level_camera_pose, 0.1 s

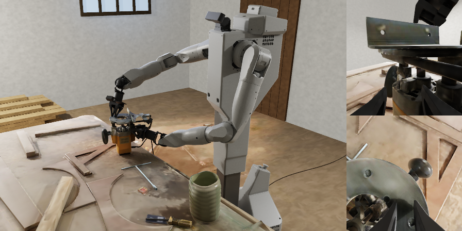R -377 724 1987, -21 86 -46, -91 0 41, 21. L -250 792 1927, -93 -27 24, 25 0 97, 41. Camera 990, 0 34 94, 100 0 0
R406681747479586454409500541021 L437698732407473524525500597041

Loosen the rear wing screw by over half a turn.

R406683747478586455409499541020 L433697732406473521522500598042
